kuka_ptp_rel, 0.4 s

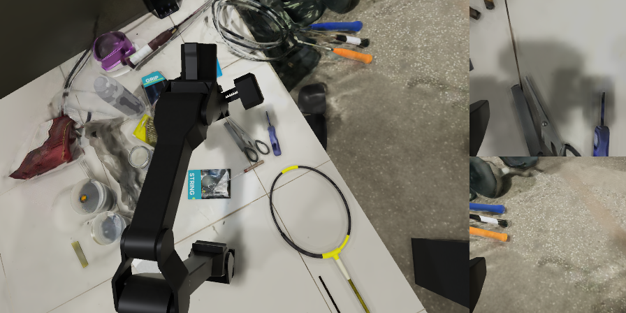R joints -1 68 74 -45 0 0, 345 -315 297, 77 -1 -64, -1 -100 1, 86. L joints -4 84 68 -48 -1 -24, 349 288 162, 43 -2 -90, 31 -94 17, 86. Camera 91 144 764, 22 18 -96, 4 -98 -18

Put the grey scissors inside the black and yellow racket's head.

L: PTP_REL {A1 -2.73, A2 12.08, A3 -2.96, A4 -3.74, A5 0.17, A6 -18.23}
